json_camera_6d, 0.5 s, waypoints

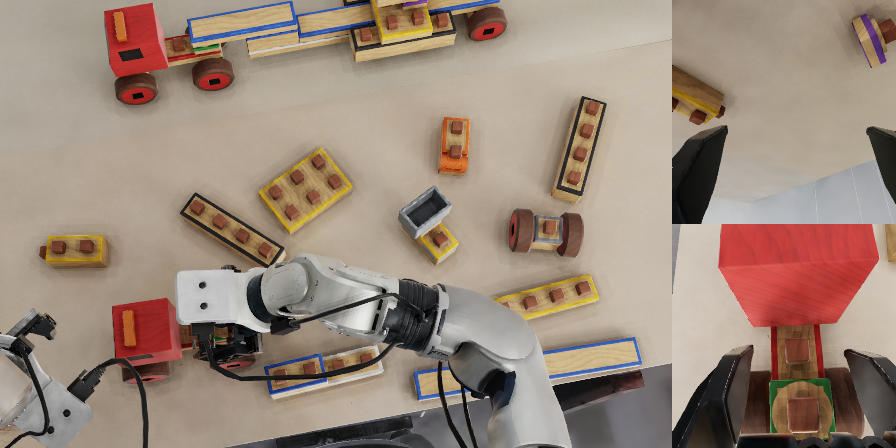R -144 111 870, -69 33 65, -13 -93 34, 55. L -326 132 817, -27 2 96, -68 70 -20, 80. Camera 929, 0 -32 -95
{"right": {"position": [-0.144, 0.111, 0.870], "rotation": [-0.714, -0.145, -0.684, -0.134, -0.932, 0.338], "gripper": 0.055}, "left": {"position": [-0.326, 0.132, 0.817], "rotation": [0.679, 0.713, 0.174, -0.684, 0.701, -0.203], "gripper": 0.080}}

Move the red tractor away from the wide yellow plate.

{"right": {"position": [-0.151, 0.112, 0.863], "rotation": [-0.700, -0.123, -0.703, -0.159, -0.934, 0.321], "gripper": 0.055}, "left": {"position": [-0.326, 0.133, 0.817], "rotation": [0.680, 0.712, 0.175, -0.683, 0.702, -0.202], "gripper": 0.080}}
